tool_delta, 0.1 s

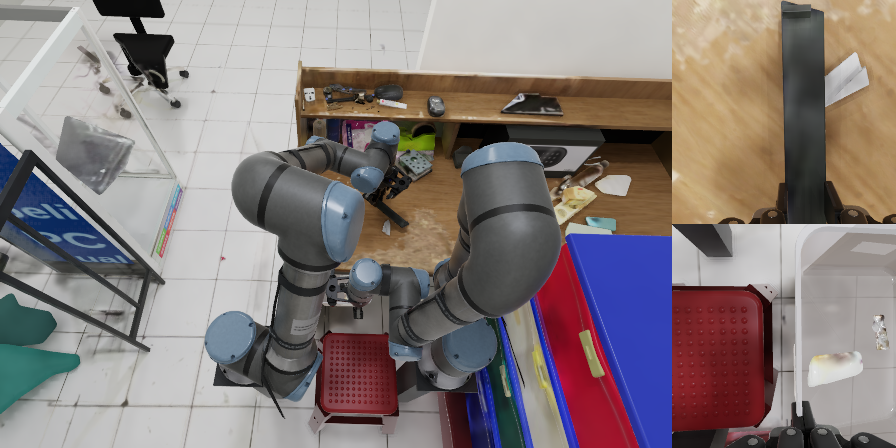R 85 1087 365, 0 100 10, 2 -10 99, 3. L 158 979 686, 4 100 0, -70 3 -71, 27. Camera 1034, 2 86 52, 100 -2 0

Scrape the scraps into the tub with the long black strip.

R500500500500500500497 L510461514500500512473
